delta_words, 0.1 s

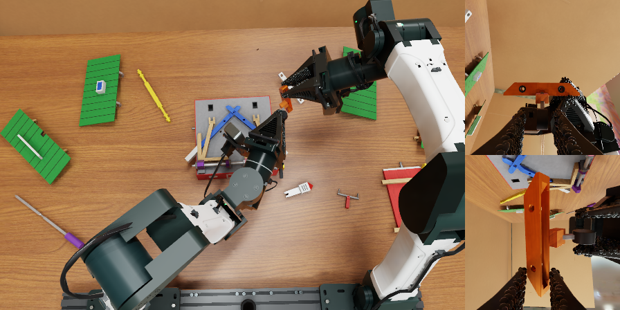R 108 542 343, -87 50 1, -4 -4 -100, 19. L 95 582 296, 40 -10 91, -29 -96 3, 26. Camera 789, 0 94 35, 100 0 0

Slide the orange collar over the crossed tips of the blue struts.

R close 14 L right 4 up 1 away 12 cw 1 open 1
